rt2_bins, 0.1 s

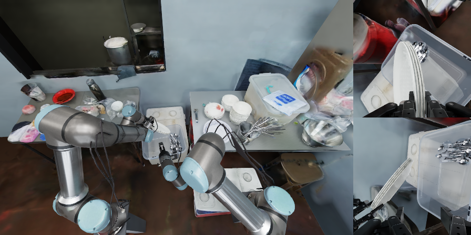R 422 138 -18, 82 21 -54, -53 -12 -84, 61. L 589 208 10, 23 -33 -92, -65 65 -39, 17. Camera -97 50 971, 62 -3 -78, -7 -100 -1

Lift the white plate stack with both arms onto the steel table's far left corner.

0 130 126 138 129 124 130 77 125 130 135 118 118 128 255
